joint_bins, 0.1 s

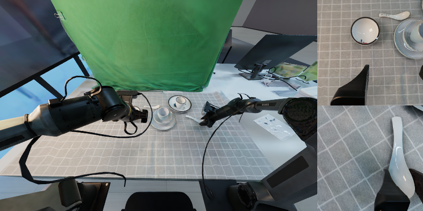R joints -14 111 -58 33 38 -98, 355 -280 22, 18 37 -91, 86 -51 -4, 38. L joints -46 77 -59 25 57 -53, 267 135 182, 46 -1 -89, -4 -100 0, 92. Camera 23 23 527, 68 -1 -73, 1 -100 2

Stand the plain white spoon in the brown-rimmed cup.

133 118 124 117 134 136 57 128 128 127 129 129 128 239
